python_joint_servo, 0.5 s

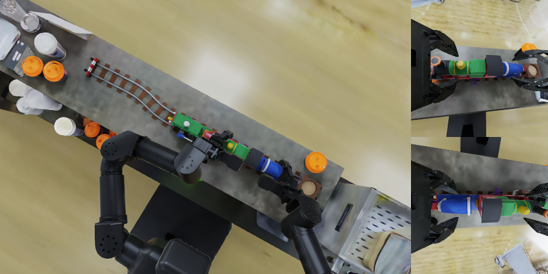R joints -142 -39 148 -112 -63 21 27, 508 -163 93, 28 28 -92, 95 7 31, 71. L joints -89 37 -75 -120 18 82 -60, 489 63 122, 26 -25 -93, -96 -6 -26, 70. Camera 389 102 1438, 6 4 -100, 52 -85 0
right.servo_j([-2.471, -0.677, 2.584, -1.955, -1.102, 0.371, 0.468])
right.gripper.move(0.071)
left.servo_j([-1.553, 0.642, -1.306, -2.088, 0.306, 1.429, -1.054])
left.gripper.move(0.070)

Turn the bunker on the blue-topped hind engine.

right.servo_j([-2.326, -0.520, 2.537, -1.589, -1.179, 0.303, 0.911])
right.gripper.move(0.072)
